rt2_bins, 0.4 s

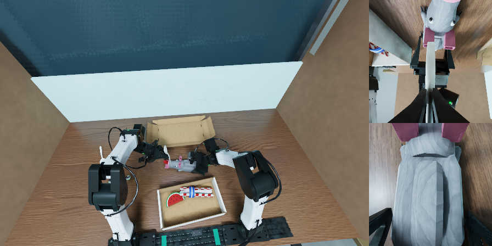R 339 -57 24, 15 63 -76, 98 -20 3, 74. L 343 86 158, -8 -78 -62, 100 -9 -1, 7. Camera -45 9 872, 65 -4 -76, -8 -100 -2

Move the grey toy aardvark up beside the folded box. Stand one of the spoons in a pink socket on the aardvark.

0 128 128 128 128 129 128 163 127 123 128 129 128 129 255
